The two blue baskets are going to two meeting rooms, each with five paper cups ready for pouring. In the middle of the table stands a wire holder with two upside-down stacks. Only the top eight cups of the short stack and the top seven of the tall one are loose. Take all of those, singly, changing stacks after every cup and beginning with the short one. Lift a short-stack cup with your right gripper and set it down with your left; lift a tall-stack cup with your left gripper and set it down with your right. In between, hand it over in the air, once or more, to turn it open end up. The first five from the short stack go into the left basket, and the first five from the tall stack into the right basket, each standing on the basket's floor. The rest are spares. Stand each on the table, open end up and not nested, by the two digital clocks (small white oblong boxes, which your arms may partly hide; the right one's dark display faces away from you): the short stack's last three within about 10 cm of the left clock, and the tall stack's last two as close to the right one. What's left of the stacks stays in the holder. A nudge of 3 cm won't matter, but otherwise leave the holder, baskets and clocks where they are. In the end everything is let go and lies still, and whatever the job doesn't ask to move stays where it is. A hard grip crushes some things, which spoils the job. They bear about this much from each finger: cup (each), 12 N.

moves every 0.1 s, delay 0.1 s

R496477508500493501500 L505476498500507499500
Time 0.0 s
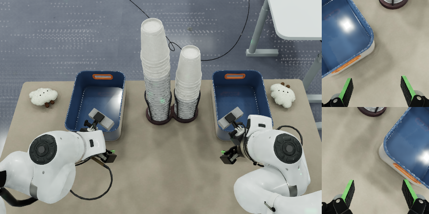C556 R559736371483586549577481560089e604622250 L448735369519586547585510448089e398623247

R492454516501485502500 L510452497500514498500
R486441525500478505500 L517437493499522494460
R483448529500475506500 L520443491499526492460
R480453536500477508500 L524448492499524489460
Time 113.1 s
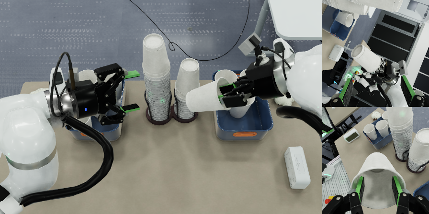C556 R539669374429568519550531580056e608623245 L487653368587526542507409542089e383625237

R549535524490505475500 L491498497526507513460
R550536525491509476500 L491498496527507513460
R549536524490512476500 L490498496527507513467
R549535524490516477500 L491497497528507512477
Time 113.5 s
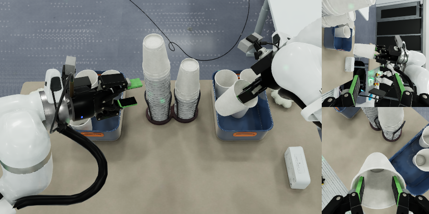C556 R556683383455588512565523573056e604623257 L486651366587526542525404508067e381626235

R548534524490518478500 L491498497528507513486
R546532523490520481500 L492498496528507513495
R543529521490522483500 L491498496527507513500
R532520515493517488500 L492498497527507513500
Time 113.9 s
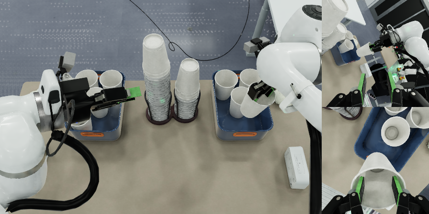C556 R578700394490599505588507547056e600625273 L484649363587526541543419460044e378627232

R522512510495511492500 L491499497527507513500
R510502502498506497500 L492497497527506512500
R505498500 L491498497526506512500
R502498499 L493499499519504509500
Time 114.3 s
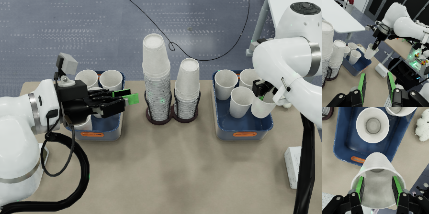C556 R585705398500600500594500534056e599628281 L483647360587526541549451427044e376628230

R502499499 L494500501512502506500
R502500499 L494501502506500503500
R502500499 L495502502
R502499499 L495502503
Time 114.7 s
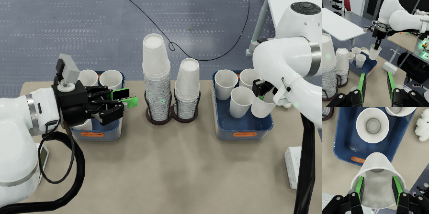C556 R585704398500600500594500534056e599628281 L482647359587526542548467419044e374629229

R502499499 L495502504
L495501504
L495501504
L497501502
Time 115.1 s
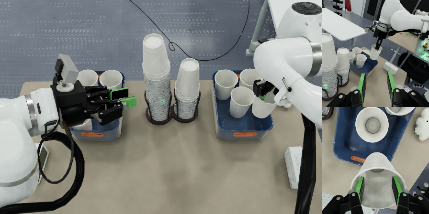C556 R585704397500600500594500533056e599628281 L482647359587526542549467419044e374629229

L498501501
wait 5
R500516501500499499500
R501532501
R501552502500500498500
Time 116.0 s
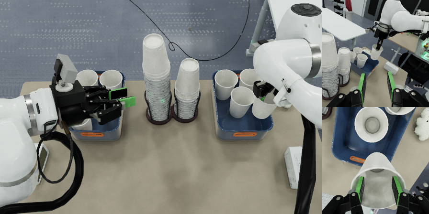C556 R585705397500600500594500534056e599628281 L481647360587526543549467420044e374629229

R500557502
R499552500
R499545500
R499530500
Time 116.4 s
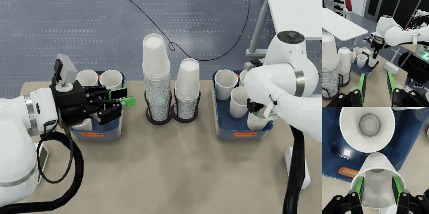C556 R586730397502600499594498534056e598630285 L481647360587526543549467420044e374629229

R499521501
R499510501
R499506500
R499503500500500501488
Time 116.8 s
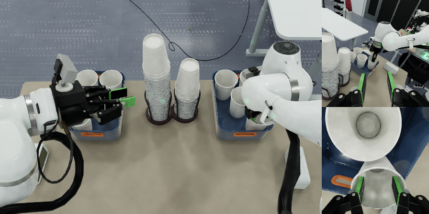C556 R586737397502600500594498534056e598631288 L481647360587526543549467420044e374629229

R499501500500500501488
R499501500500500500490
hold
hold
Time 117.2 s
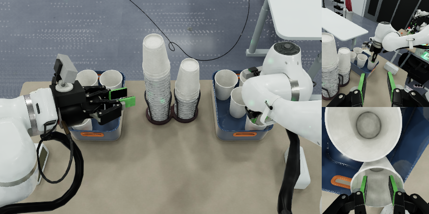C556 R586738397502600500594498534044e598631288 L481647360587526543549467420044e374629229

R500500500
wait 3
R498478501501499501500
R495456502502498502500
R481446504507494507500
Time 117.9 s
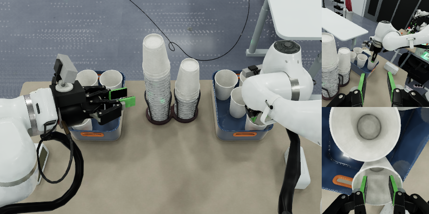C556 R585733398501600501594498535044e598630286 L481647360587526543549467420044e374629229

R469455506512491511500
R457468512518487515540
R452468514521485517540
R448465515522484519540
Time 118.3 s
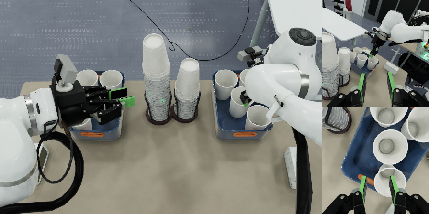C556 R571714403483596520587505549052e599626276 L481647360587526543549467420044e374629229

R449466514522484519533
R449467515522484519523
R450466515522484519513
R450466515521484518500
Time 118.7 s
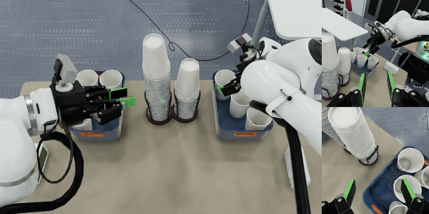C556 R549699409451577541570507571088e599625271 L481647360587526543549467420044e374629229

R452465516521485518500
R465475513515489513500
R476484509511493509500
R490493503505496504500
